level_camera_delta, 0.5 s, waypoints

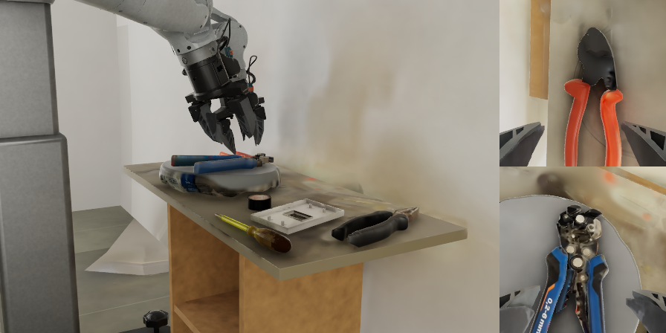R -36 144 1003, 36 92 18, 72 -15 -68, 75. L -11 202 1272, 20 97 13, -80 24 -55, 64. Camera 247, 0 20 98, 100 0 0

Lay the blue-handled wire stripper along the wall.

R501500499500500500501 L501485500500500500501
